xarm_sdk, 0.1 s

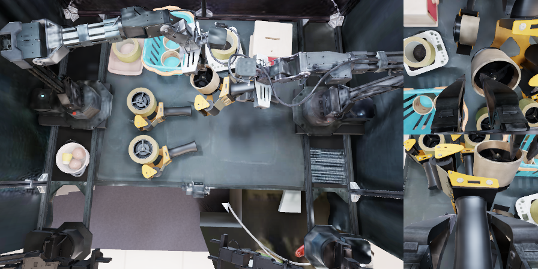R -11 -114 261, 0 59 -81, 100 0 0, 42. L 77 -4 255, -4 -46 -89, -100 3 3, 24. Camera -280 -4 959, 18 0 -98, 3 -100 0
right.set_servo_cartesian([-11.3, -114.4, 260.9, -179.7, -35.9, 89.7])
right.set_gripper_position(550)
left.set_servo_cartesian([76.7, -4.2, 254.9, 178.3, -27.2, -91.1])
left.set_gripper_position(314)

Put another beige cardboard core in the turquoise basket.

right.set_servo_cartesian([-11.3, -114.4, 260.8, -179.7, -35.8, 89.7])
right.set_gripper_position(420)
left.set_servo_cartesian([77.4, -3.8, 255.4, 178.2, -27.1, -91.1])
left.set_gripper_position(268)
